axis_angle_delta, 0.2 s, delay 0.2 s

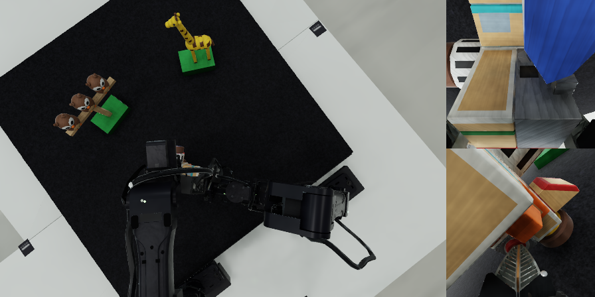R 307 69 70, 68 69 -23, 42 -63 -65, 0. L 351 103 190, 22 14 -97, -74 67 -7, 62. Camera 294 -49 833, 5 -3 -100, -57 -82 0

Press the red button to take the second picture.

right position: 0.1 0.1 0.5; rotation: 0.76 -0.63 0.17 1.5
left position: -0.4 -0.3 0.0; rotation: -0.80 0.50 -0.34 1.2; gripper: 4.1
